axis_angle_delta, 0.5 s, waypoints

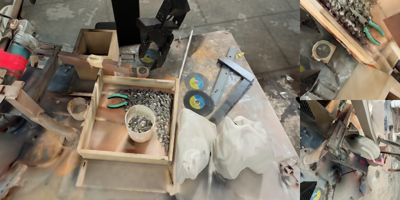R 274 -329 243, 79 23 -56, 28 -96 2, 108. L 346 111 53, 29 -41 -86, -82 -57 0, 74. Camera 861 120 747, -45 1 -89, 1 100 0

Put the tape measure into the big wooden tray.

left position: 0.9 -1.7 -3.3; rotation: -0.31 0.87 -0.39 0.2; gripper: 3.4
